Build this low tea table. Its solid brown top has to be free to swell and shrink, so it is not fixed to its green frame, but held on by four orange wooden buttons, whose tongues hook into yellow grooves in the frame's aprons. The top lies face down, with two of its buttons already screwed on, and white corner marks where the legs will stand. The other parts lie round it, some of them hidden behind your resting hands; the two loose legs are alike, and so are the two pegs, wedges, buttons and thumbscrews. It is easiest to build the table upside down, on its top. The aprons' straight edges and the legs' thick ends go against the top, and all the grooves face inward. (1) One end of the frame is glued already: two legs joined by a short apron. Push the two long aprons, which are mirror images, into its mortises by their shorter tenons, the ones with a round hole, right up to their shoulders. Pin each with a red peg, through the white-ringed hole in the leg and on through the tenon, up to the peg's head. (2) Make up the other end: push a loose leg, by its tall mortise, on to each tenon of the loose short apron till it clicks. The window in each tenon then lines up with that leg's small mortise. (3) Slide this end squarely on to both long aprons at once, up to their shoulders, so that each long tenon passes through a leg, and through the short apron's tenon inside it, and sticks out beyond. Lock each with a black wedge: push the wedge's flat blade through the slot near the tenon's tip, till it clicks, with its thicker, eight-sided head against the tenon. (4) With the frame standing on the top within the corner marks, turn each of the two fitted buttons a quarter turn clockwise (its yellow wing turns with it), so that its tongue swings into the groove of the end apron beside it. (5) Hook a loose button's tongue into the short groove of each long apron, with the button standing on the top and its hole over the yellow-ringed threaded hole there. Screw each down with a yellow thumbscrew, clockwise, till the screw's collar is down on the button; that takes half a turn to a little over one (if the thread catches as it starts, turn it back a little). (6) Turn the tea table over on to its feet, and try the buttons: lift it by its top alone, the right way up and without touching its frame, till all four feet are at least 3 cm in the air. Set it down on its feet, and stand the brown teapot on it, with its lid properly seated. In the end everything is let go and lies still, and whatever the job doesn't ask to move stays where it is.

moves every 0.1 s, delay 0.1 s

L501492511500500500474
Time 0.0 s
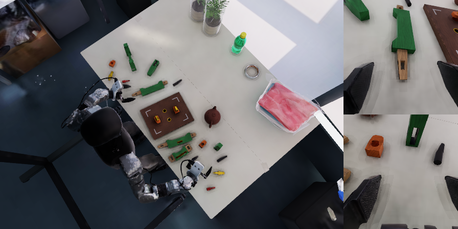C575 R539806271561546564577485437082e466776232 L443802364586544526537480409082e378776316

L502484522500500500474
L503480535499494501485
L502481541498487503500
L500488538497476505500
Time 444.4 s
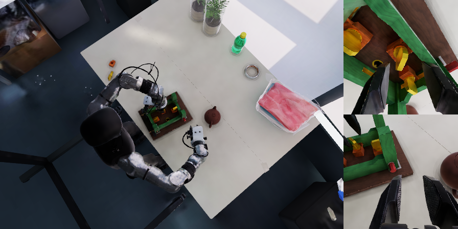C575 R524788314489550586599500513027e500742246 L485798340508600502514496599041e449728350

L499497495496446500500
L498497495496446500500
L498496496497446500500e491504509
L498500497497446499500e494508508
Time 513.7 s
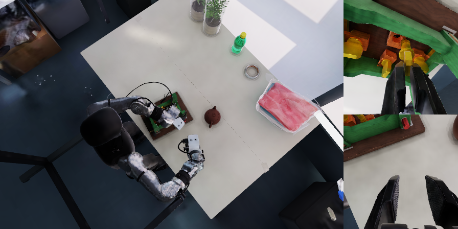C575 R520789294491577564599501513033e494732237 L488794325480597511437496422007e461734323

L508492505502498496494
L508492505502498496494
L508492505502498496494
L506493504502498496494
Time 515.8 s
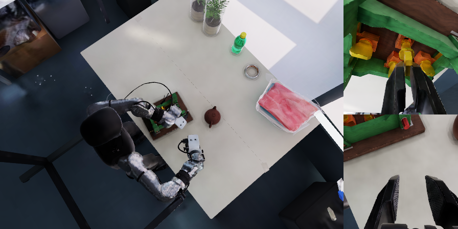C575 R520789294491577564599501513033e494732237 L491794327482597515439501421007e462736321

L497504500
L498505500
L498507500
L500500500
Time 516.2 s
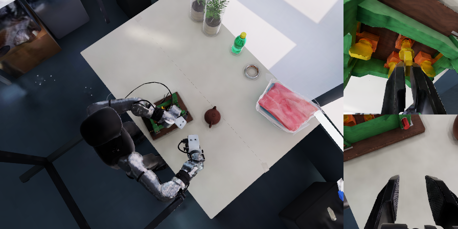C575 R520789294491577564599501513033e494732237 L490795327483598514439501421007e462736322

L500500500500500500494
hold
hold
hold
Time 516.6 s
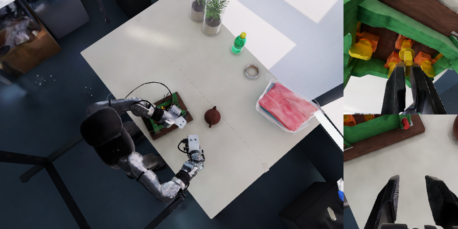C575 R520789294491577564599501513033e494732237 L491795327483598514439501421007e462736322

hold
L499501500
L498501499
L497501499
L496501499
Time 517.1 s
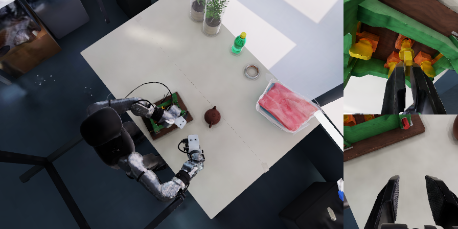C575 R520789294491577564599501513033e494732237 L490795327483598514439501421007e462736322

L495501499
L495501498
L498502498
L501502498
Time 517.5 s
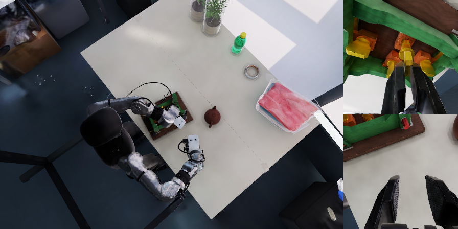C575 R520789294491577564599501513033e494732237 L489795327483598514439501421007e462735323

L502501499
L502502501
L501503501
L501504501
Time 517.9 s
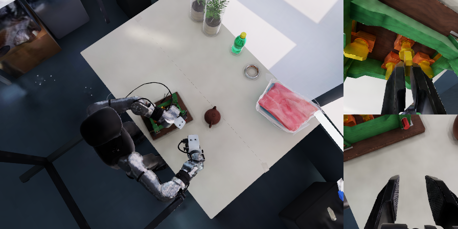C575 R520789294491577564599501513033e494732237 L489796327483598513440500420007e462736323

L500500500500500500494
L500500500
hold
hold
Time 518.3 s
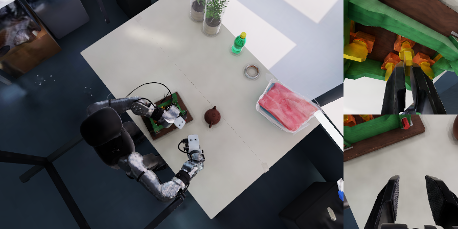C575 R520789294491577564599501513033e494732237 L489796327482598513440500420007e462736323

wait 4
L502500501
L503500502
L503500502
L503501503
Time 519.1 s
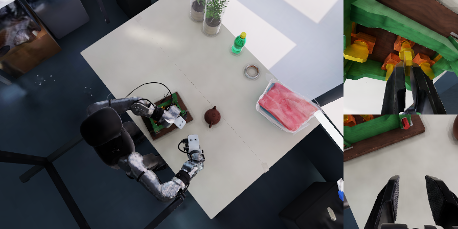C575 R520789294491577564599501513033e494732237 L490796327483598513440499420007e462736323

L502502502
L501503502
L500503502
L500504501
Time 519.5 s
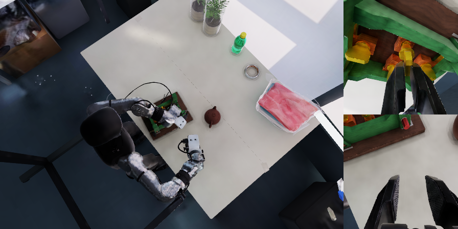C575 R520789294491577564599501513033e494732237 L490797327482598512440499420007e462737322

L500504501
L500504501
L500504501
L500505500
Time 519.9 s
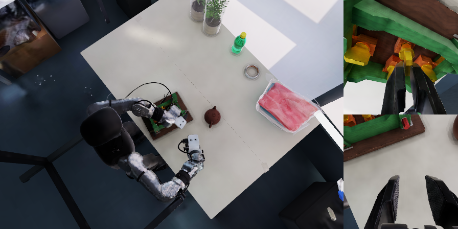C575 R520789294491577564599501513033e494732237 L490797327483598512440499420007e462738322

L500504500
L500503501
L499502501
L499502501
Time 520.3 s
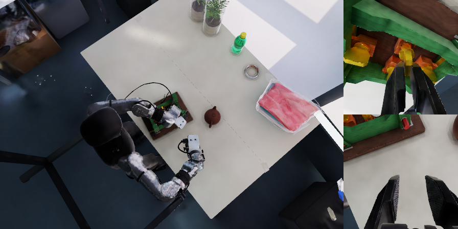C575 R520789294491577564599501513033e494732237 L490798327483598513440500420007e462738322

L499502500
hold
hold
hold
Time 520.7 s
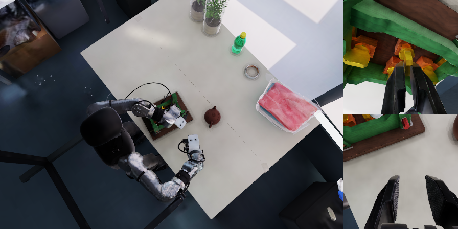C575 R520789294491577564599501513033e494732237 L490798327483598513440500420007e462738322

hold
L500500500500500500514
L500499500500500500508
L500499499500500500505
hold
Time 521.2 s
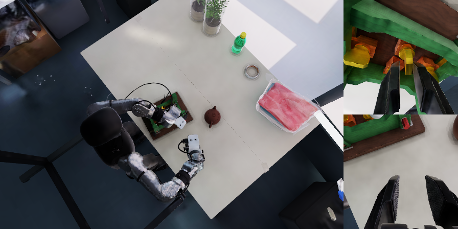C575 R520789294491577564599501513033e494732237 L490799328483598513439500420015e462739322

hold
hold
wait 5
L501498499497501497500
L502496498495502493500
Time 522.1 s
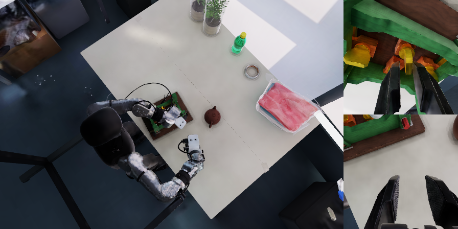C575 R520789294491577564599501513033e494732237 L490798328483598514439501420015e462738323

L501496495493504492500
L501496491492505491500
L500497491494504494500
L499499492496503498500
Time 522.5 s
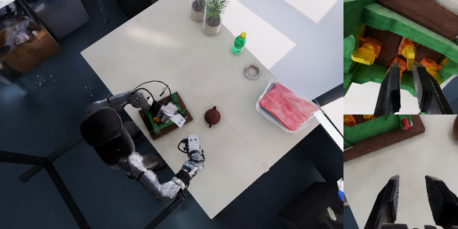C575 R520789294491577564599501513033e494732237 L491796328493599508438502422015e460734331

L500500494
L501500497
hold
hold
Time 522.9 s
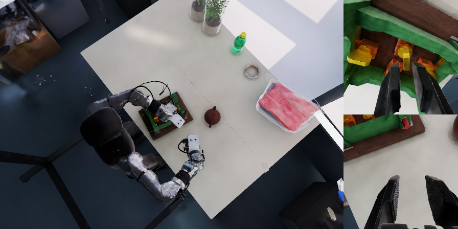C575 R520789294491577564599501513033e494732237 L491796327494600506437501423015e460734332

hold
L501500499500500499485
L500500500500500499485
L500500500500500500494
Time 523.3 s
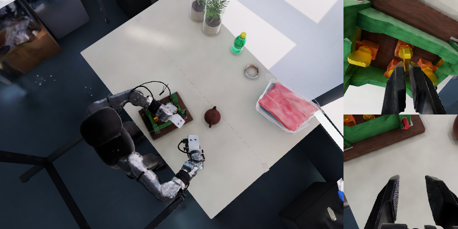C575 R520789294491577564599501513033e494732237 L491796327494600506437501423007e460734332

L499501499499500501494
L499501500500500500494
hold
hold
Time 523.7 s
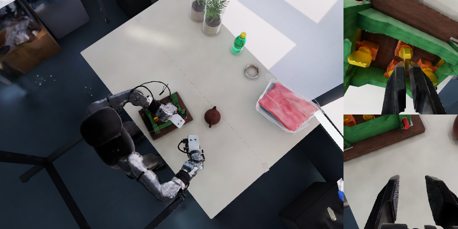C575 R520789294491577564599501513033e494732237 L491796326495600506436501423006e460734332

hold
hold
L500500500499494500494
L500500500499488500495
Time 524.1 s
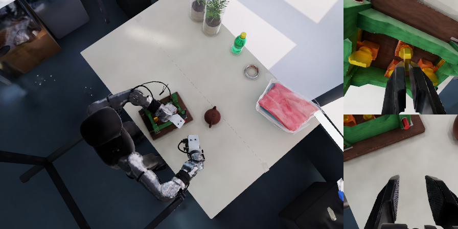C575 R520789294491577564599501513033e494732237 L491796326495600506437502423006e460734332

L500500499499483500495
L500500499500483500495
L499500499500483500495
L499500499500483500495
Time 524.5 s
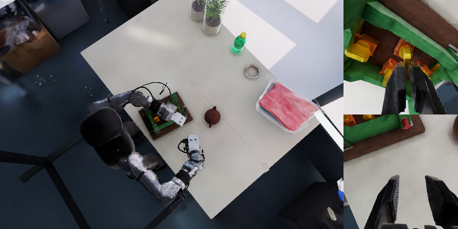C575 R520789294491577564599501513033e494732237 L491797327494600505452501412006e460736331

L499501499500488501495e502498493
L500501499500494501495e501495494
L500502500
L499504500
